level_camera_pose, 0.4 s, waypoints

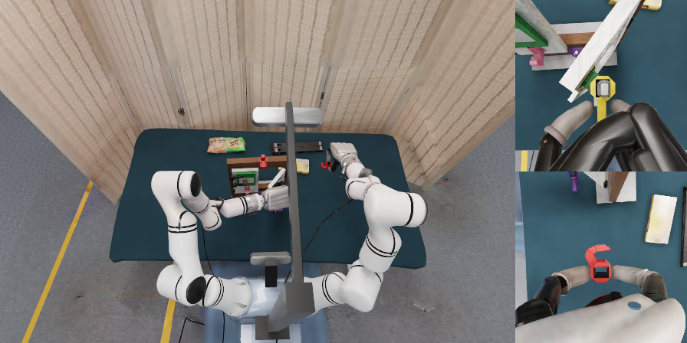R 276 925 581, -17 99 0, 0 0 100, 21, tips 14 95 117, 4 118 150, -8 78 94, -25 82 77, -43 76 77. L 78 988 487, 3 93 36, 100 -3 0, 18, tips 17 96 113, 44 114 140, 34 75 79, 51 74 70, 61 80 51. Camera 1255, 0 86 51, 100 0 0
R569731395483599500500500600021t500500500i500500500m500500500r500500500l500500500 L520747372503593536600497500018t500500500i500500500m500500500r500500500l500500500

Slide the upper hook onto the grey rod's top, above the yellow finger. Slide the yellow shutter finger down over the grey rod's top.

R566731394483599500500500600000 L520742370504593536600496499024i500499500
